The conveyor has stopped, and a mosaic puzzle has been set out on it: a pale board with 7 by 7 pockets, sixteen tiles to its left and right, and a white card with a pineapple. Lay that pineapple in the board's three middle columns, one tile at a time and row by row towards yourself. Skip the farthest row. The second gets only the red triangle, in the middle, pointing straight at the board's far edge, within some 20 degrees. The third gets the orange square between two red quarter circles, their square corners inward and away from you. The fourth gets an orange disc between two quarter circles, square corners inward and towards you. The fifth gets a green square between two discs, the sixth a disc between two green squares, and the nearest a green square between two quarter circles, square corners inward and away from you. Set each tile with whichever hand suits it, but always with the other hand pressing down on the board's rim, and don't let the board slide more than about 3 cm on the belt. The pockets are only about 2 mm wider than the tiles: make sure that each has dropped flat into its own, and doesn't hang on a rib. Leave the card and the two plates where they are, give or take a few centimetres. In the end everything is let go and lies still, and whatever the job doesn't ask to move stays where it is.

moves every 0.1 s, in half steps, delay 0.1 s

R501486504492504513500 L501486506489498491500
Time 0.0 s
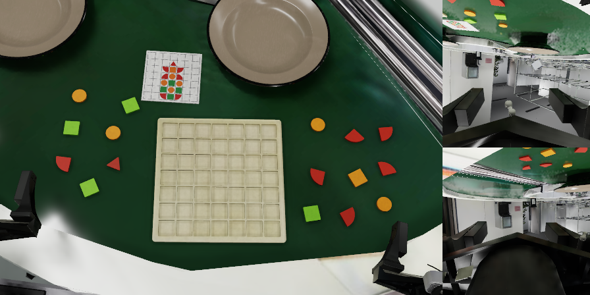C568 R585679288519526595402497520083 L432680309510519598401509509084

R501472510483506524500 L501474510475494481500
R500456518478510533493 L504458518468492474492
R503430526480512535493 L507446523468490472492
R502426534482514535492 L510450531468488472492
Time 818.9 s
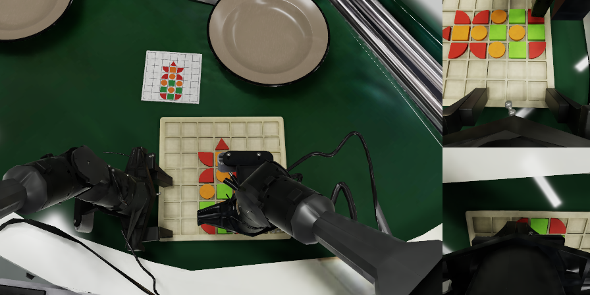C568 R523713297499600501400499497000 L492714306551586505504503400075

R485486510503502506500 L481528478491500507500
R485486508503502506500 L481528480491500507500
R485486508503502508500 L479528481491500509500
R485488508503502508500 L479528481491500509500
R483488508503502508500 L481528480491500507500
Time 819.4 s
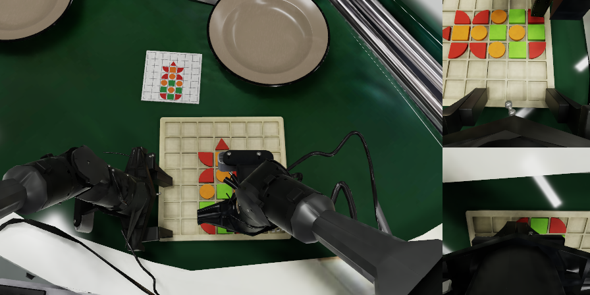C568 R523713297499600501400499497000 L492714306551586505504503400075

R485488508503500508500 L481528480491500507500
R485488508505500507500 L479528481491500509500
R485488508505500507500 L479528479491500509500
R485488508503502508500 L481528480491500507500
R485488506503502508500 L481528480489500508500
R483488508505502507500 L479528481491500509500
R483488508505502507500 L481528478491500507500
R483488508503502508500 L481528478491500507500
R483488508503502508500 L479528481491500509500
R483488508503502508500 L479528481491500509500
R485488508505502507500 L481528480489500508500
R485488508505502507500 L481528480489500508500
R483488508505502507500 L481528478491500507500
R483488508503502508500 L481528478491500509500
R483488506503502508500 L481528478491500509500
R483488508505502507500 L481528480491500507500
R477494511503500506500 L481528480491500507500
R472502514 L479528481491500509500
R475510507501500504500 L479528481491500509500
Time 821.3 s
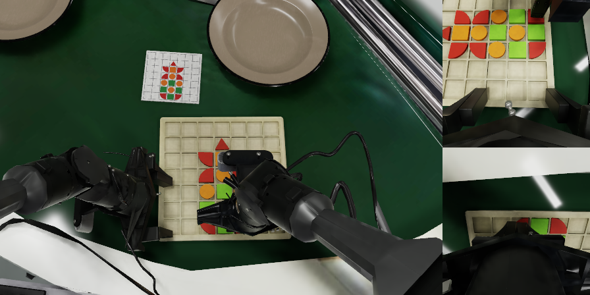C568 R523714298499600500400499497000 L492714306551586505504503400075

R482510502498500502500 L481528480491500507500
R486512498498500502500 L481528480491500507500
R487514496 L479528481491500509500
R491518493496500501500 L479528479491500509500
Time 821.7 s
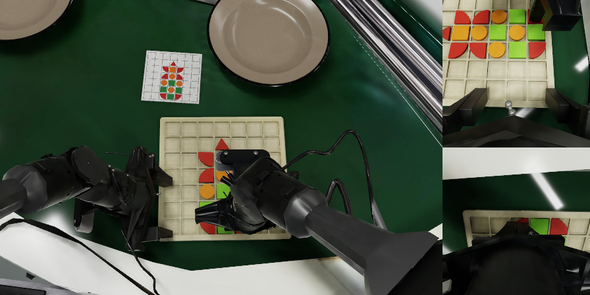C568 R523715298501600499400500497000 L492714306551586505504503400075

R493522491 L481528480489500508500
R495522491496500499500 L481528480491500507500
R496526488494500497500 L481528478491500509500
R498530486494500497500 L481528478491500509500
R498530486494500497500 L479528481491500507500
R498528486494500499500 L481528480491500507500
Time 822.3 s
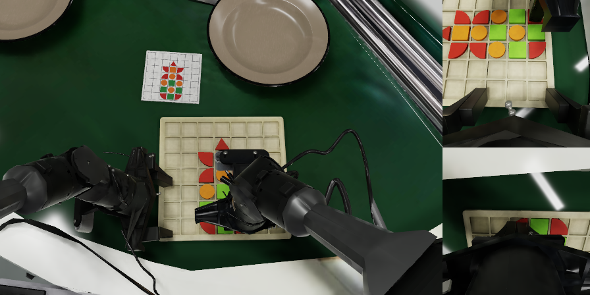C568 R523715298501600498400501497000 L492714306551586505504503400075

R498528486494502499500 L479528481491500509500
R498528486494500497500 L481528478491500509500
R498528486494500497500 L481528478489500508500
R498528486494500499500 L479528481491500507500
R498528488 L479528481491500507500
R498528486 L481528478491500509500
R498528486 L481528478491500509500
R498528486 L481528478491500507500
R498528486 L481528480491500507500
R498528486 L479528481491500509500
R498528486 L479528481491500509500
R499514492498500498500 L481528480491500507500
R500500500500500500500 L481528480489500508500
R500494498500500502500 L479528481491500509500
R498490498503500504500 L481528478491500509500
R498486498505500505500 L481528478491500507500
R498482498505500505500 L481528480491500507500
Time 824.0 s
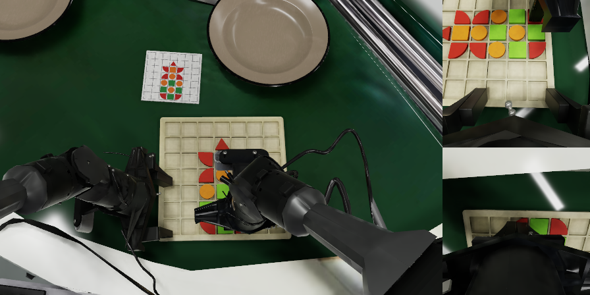C568 R523715298501600498400501496000 L492714306551586505504503400075

R488480528510506511500 L479528481491500509500
R479478555512512515500 L479528481491500509500
R473474570514514516500 L481528480491500507500
R473476558512510515500 L481528480491500507500
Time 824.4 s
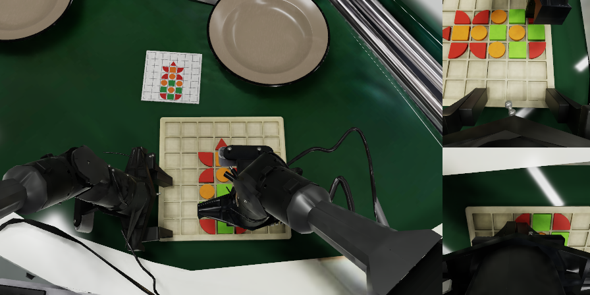C568 R523714301500600499400500499000 L492714306551586505504503400075

R476488535508506511500 L479528481491500509500
R479498521505504507500 L481528478491500509500
R483506512503502506500 L481528480489500508500
R487508508501502504500 L479528481489500508500
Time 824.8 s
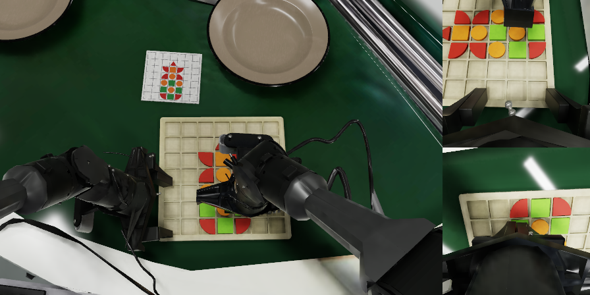C568 R523714305499600500400499502000 L492714306551586505504503400075

R489510506 L479528481491500507500
R490512503501504504500 L481528478491500507500
R492516501498504502500 L481528478491500509500
R494520499 L481528478491500509500
R496522499498504500500 L481528478491500507500
R497526496496504501500 L481528480491500507500
R499528494496504499500 L479528481491500509500
R499528494 L479528481491500509500
R499528494 L479528481489500508500
R499528494 L479528481489500508500
R499528494 L481528478491500509500
R499528494 L481528478491500509500
R499528494 L481528478491500507500
R499528494 L481528480491500507500
R499528494 L479528481491500509500
R499528494 L479528479491500509500
R499528494 L481528480491500507500
R499528494 L479528481489500508500
R499528494 L479528481491500509500
R499528494 L481528478491500509500
R499514496498502500500 L481528478489500508500
R500500500500500500500 L481528480489500508500
R500488500502500502500 L481528478491500509500
R500474500507500505500 L481528478491500507500
R498466500509502509500 L479528481491500507500
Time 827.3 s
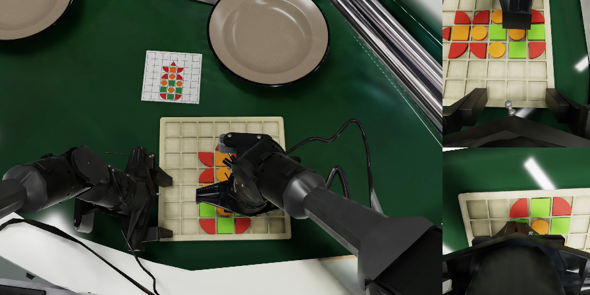C568 R523715305500600500400500502000 L492714306551586505504503400075

R498458500511502511500 L479528481491500509500
R493456507511502511500 L481528478491500509500
R491458509511502511500 L481528478491500507500
R491468509509502509500 L479528481491500507500
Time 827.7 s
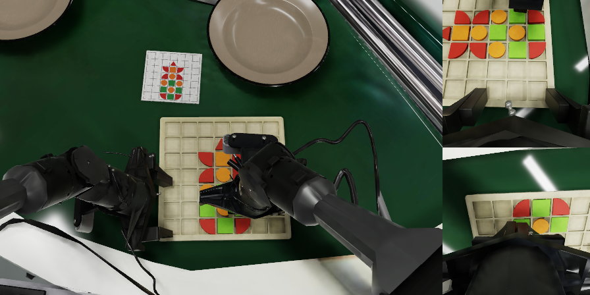C568 R524711304498600502400498502000 L492714306551586505504503400075

R493476507507502507500 L479528481491500509500
R493482505507502505500 L481528478491500509500
R493482505505502505500 L481528478491500507500
R493486505505502505500 L479528481491500507500
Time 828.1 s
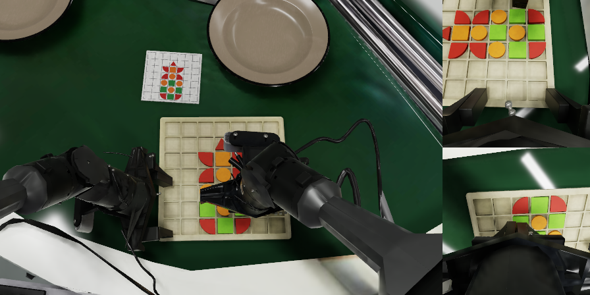C568 R524709304497600504400497502000 L492714306551586505504503400075

R493488505505500505500 L479528481491500509500
R493488505505502505500 L481528478491500509500
R493488505505502505500 L481528478489500508500
R493488505505502505500 L479528481489500508500
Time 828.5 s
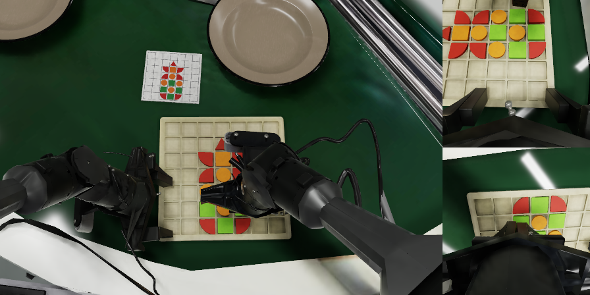C568 R524709304497600504400496502000 L492714306551586505504503400075

R493488505 L479528481491500509500
R491488505 L481528478491500509500
R491488505 L481528478491500507500
R491488507 L481528480491500507500
R491488507 L479528481491500509500
R468488488503498506538 L486518486493500505500
R443488469501494508538 L493510493496500503500
R425486453501490508527 L500502500500500500500
R439504466499494504508 L498488498504500497500
R462522485494498501500 L498474498507500495500
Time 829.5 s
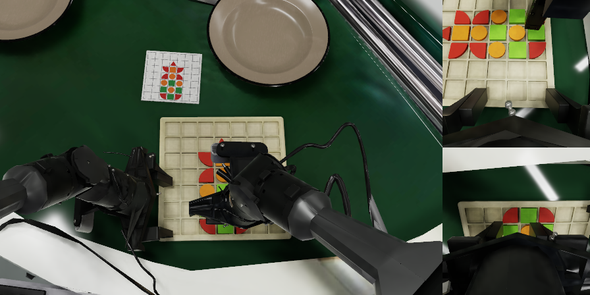C568 R518709299496600504400496497037 L492714306551586505504503400075

R478520499 L497464496511500492500
R482508504 L496460497511500490500
R480494505 L476466499516508498500
R481490507503502506500 L456472506523518505500
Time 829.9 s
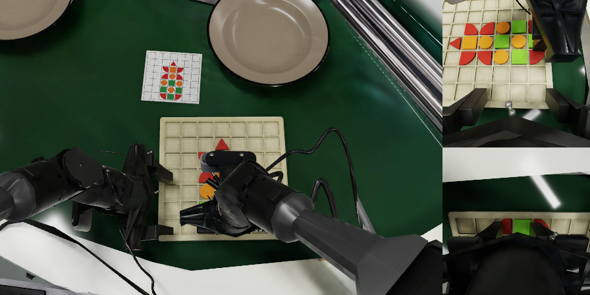C568 R517713297499600500400499497038 L492709307555583510504509400075

R481490507503502506500 L443474510528524510500
R482490504503502506500 L439476508528528514500
R482490504503500506500 L438478506528530516500
R482490504503500506500 L439480508529530518500
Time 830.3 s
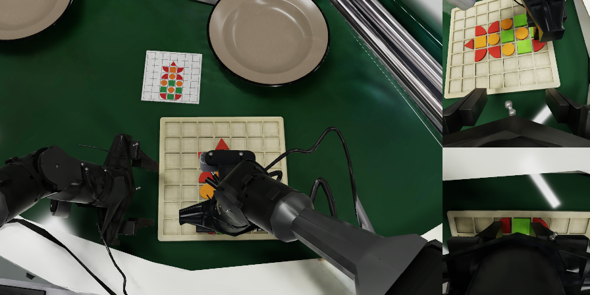C568 R516713297499600500400499497038 L484703309553584516492524403075

R482490502503500506500 L437482508529530522500
R482490504503502506500 L437484510527528525500
R482490504503502506500 L437484512528528527500
R482490504503502506500 L438484516528528529500
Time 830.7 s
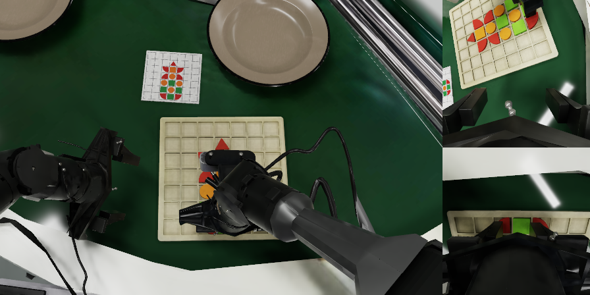C568 R516713297499600500400499497038 L475700310546586520474535410075

R482490504503500506500 L438482520528528531500
R482490502503500506500 L439482524528528531500
R482490502503500506500 L439484524527528533496
R482490504503500506500 L439486526525528535500
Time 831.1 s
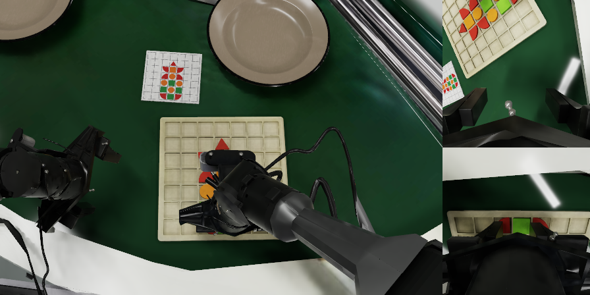C568 R516713297499600500400499497038 L466698312536590525455540421075

R482490504503500506500 L457490522518520526500
R482490504503502506500 L458490522515518524500
R482490504503502506500 L460490521515518524500
R482490504503502506500 L460490521515518524500
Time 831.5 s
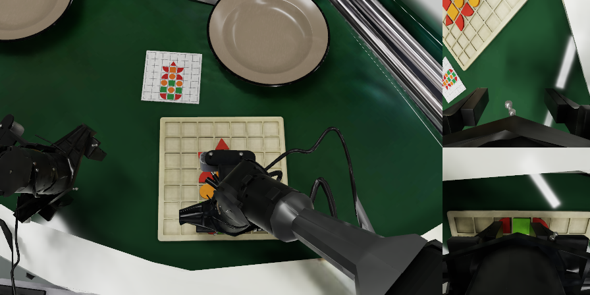C568 R516713297499600500400499497038 L459696314527592528440538430072

R482490504503500506500 L470492518513514519500
R482490502503500506500 L472492518512512517500
R486492502 L474492518510512517500
R486494502 L474492520510512517500
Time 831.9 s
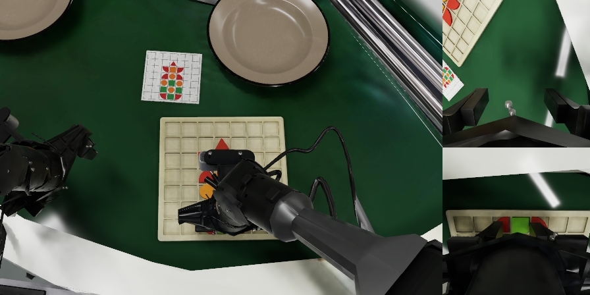C568 R516713297498600500400498497038 L455696315521593529432535435072

R486492502 L474492520510512517500
R488492502 L474494520510512517500
R488494502 L474494518510512517500
R486492502 L478494517510510513500
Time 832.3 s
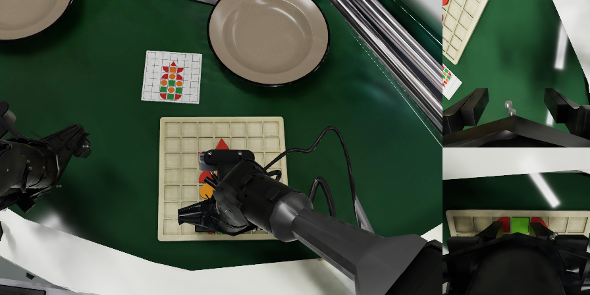C568 R516713297498600500400498497038 L452695315516594530427532439072

R486492502 L484496514509508509500
R486492502 L490496513509506507500
R488492502 L492496513507504505500
R488492502 L492496513507504505500
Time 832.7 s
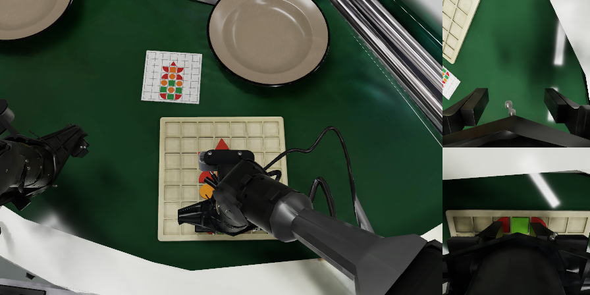C568 R516713297498600501400498497038 L451695316514594530425530441072

R490494503 L492496513507504505500
R490494503 L492496513507504505500
R490494503 L492496513507504505500
R490494503 L492496513507504505500
R490494503 L494496513506502503500
R492494501 L497498510506502501500
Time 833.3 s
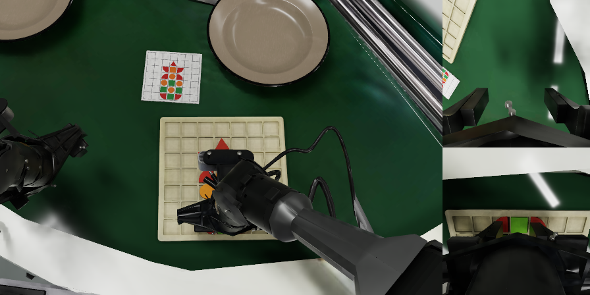C568 R515712297498600501400498497038 L450695316513594531424529443072

R494496501 L499498508
R496496501 L499498508
R496496501 L499498506
L501498506
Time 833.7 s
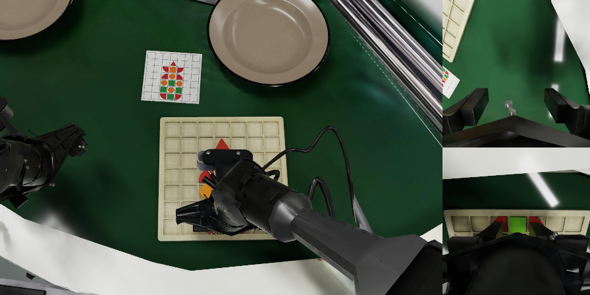C568 R515712297497600501400497497038 L450695317513594531423529443072

L501498506
L501498506
L501498506
L501498506
L501498506
L501500506
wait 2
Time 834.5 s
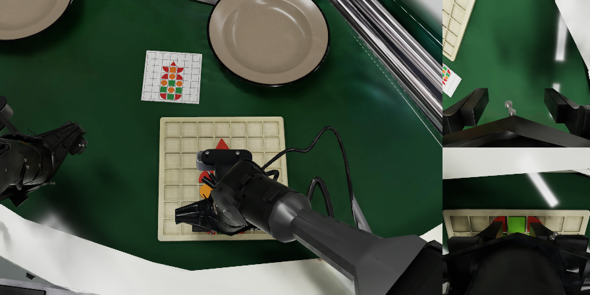C568 R515712297497600501400497497038 L450694317513594533423531444072

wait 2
R500510500498500498500
R502518500496500497500
R504526497495500495500
R507530495493500493500
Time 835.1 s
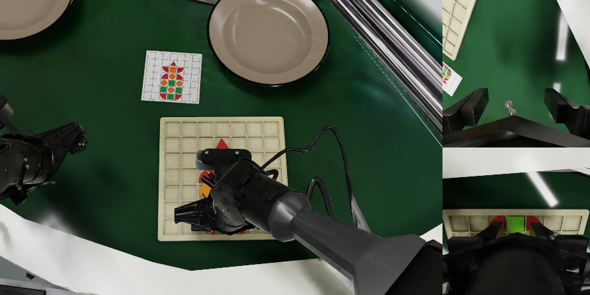C568 R514713298497600500400497497038 L450694318513593533423531444072

R509528495493500493500
R509526493495500493500
R511526492495500493500
R511526490493500493500
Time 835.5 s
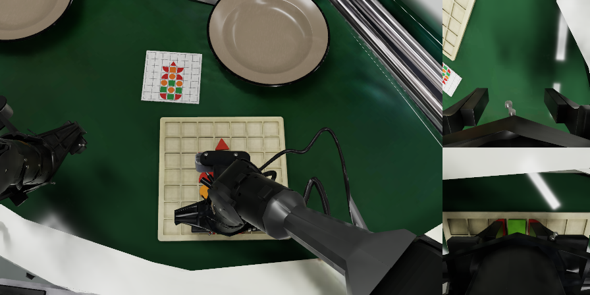C568 R515715297499600499400499497038 L450695318513593533423531444072

R515528490493500493500
R517532488493500491500
R517532488493500491500
R515532488493500491500
R515532488493500491500
R515530488493500491500
R517530488493500491500
R517530488493500491500
R517530488493500493500
R515530488493500491500
R515532488493500491500
R515532488493500491500
R517530488493500491500
R517530488493500493500
R517530488493500493500
R507516493496500497500
R500500500500500500500
R502494500502500502500
R502490498
R504486497502500502500
R504486497502500502500
R505492522503506504500
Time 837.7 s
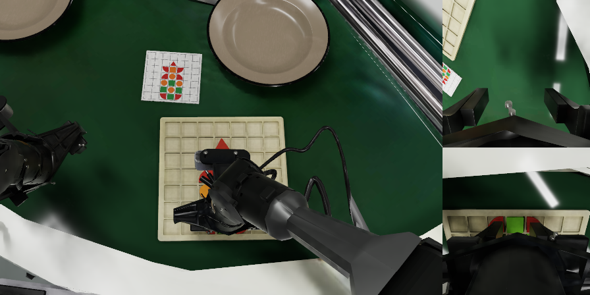C568 R514712298497600500400497497038 L450695318513593533423531444072

R506500542503510504500
R505502554504512503500
R505506540502510502500
R505516522498506498500
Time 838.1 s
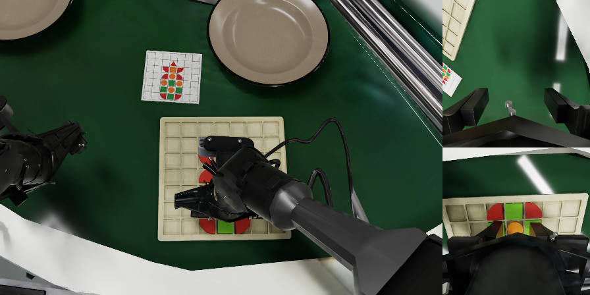C568 R514711303495600503400495501038 L450695318513593533423531444072

R505526509496502497500
R508530503495502495500
R512530500495502493500
R510526501495502495500
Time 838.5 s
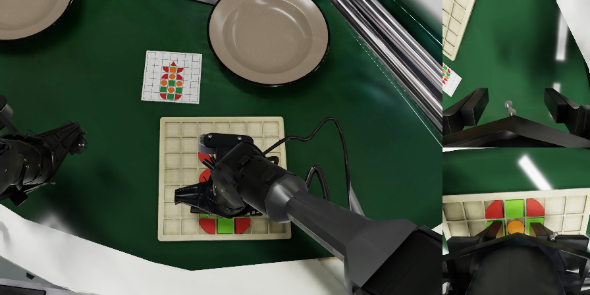C568 R514714304496600501400496503038 L450695318513593533423531444072

R512524498495502495500
R514524496495500495500
R514524496495502495500
R515528494493502493500
R517532492493502493500
R517532492493502493500
R517530494493502493500
R517530494493502493500
R517530494493500493500
R517530494493502493500
R517530494493502493500
R517530492493502493500
R517530494493502493500
R517530494493502493500
R517530494493502493500
R517530494493502493500
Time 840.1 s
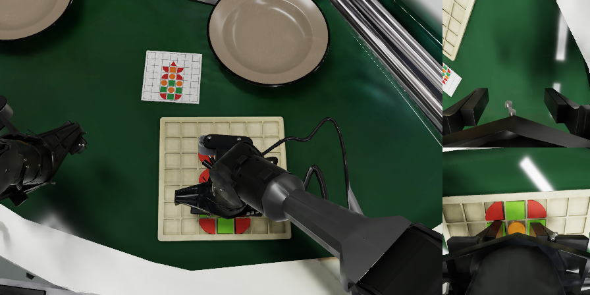C568 R514715304497600500400497503038 L450695318513593533423531444072

R517530492493502493500
R517530492493502493500
R510516497497500496500
R500500500500500500500
R502494500500500502500
R502490500502500502500
R502486500
R504484499504500501500
R503490524504506503500
R504494546507510505500
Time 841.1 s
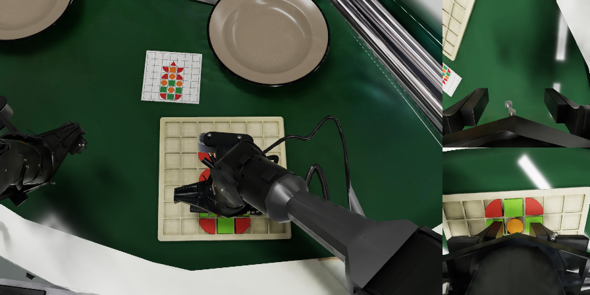C568 R514712305496600502400495503038 L450695318513593533423531444072

R508498559507512505500
R507504550504510503500
R506516531500506500500
R504524516497502496500
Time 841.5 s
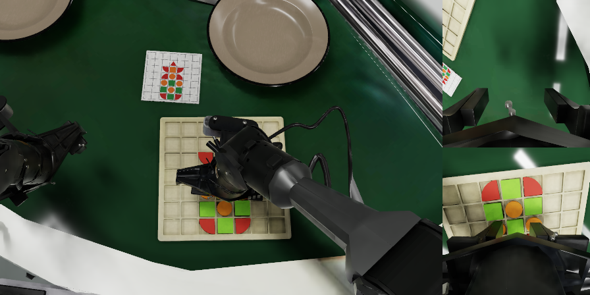C568 R514711311493600505401493508038 L450695318513593533423531444072

R507528507496502497500
R508526503496502497500
R510522501496500497500
R512522500
